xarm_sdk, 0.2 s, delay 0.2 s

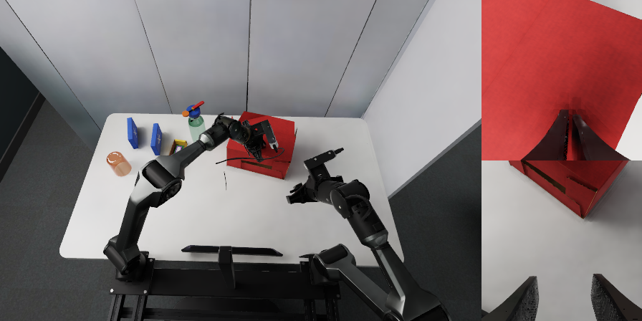R 188 -223 257, 50 22 -84, 40 -92 0, 40. L 402 -113 157, 27 -52 -81, -94 -34 -9, 0. Camera -158 -40 978, 51 1 -86, 2 -100 0
right.set_servo_cartesian([188.4, -222.7, 257.4, 179.8, -33.3, 23.7])
right.set_gripper_position(363)
left.set_servo_cartesian([402.2, -112.7, 157.3, -173.5, -35.4, -73.9])
left.set_gripper_position(0)

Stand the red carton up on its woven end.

right.set_servo_cartesian([188.5, -222.7, 257.3, 179.8, -33.3, 23.7])
left.set_servo_cartesian([386.3, -114.2, 156.8, -159.7, -27.6, -96.2])
